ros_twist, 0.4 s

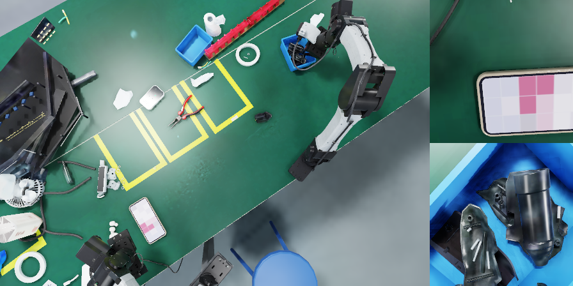R 300 -623 92, 34 1 -94, 27 -96 9, 34. L 281 365 153, 3 9 -100, 95 -33 0, 97. Camera 240 18 1025, 9 -12 -99, -75 -66 1

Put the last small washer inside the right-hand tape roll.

right_twist: {linear: {x: 0.158, y: 0.114, z: -0.001}, angular: {x: -0.01, y: 0.00, z: 0.14}}
right_gripper: {position: 0.033}
left_twist: {linear: {x: 0.000, y: 0.000, z: 0.000}, angular: {x: 0.00, y: 0.00, z: 0.00}}
left_gripper: {position: 0.097}
